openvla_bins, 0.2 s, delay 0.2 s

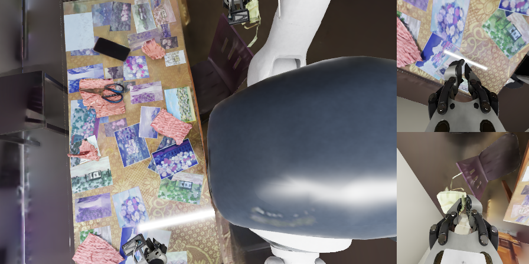R 151 -443 808, 33 26 91, -94 5 33, 9. L -167 412 803, -27 -19 94, 82 -57 12, 0. Camera 1002, 0 -20 -98

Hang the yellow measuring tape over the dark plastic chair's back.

151 115 137 121 143 115 0 128 128 128 128 128 128 0
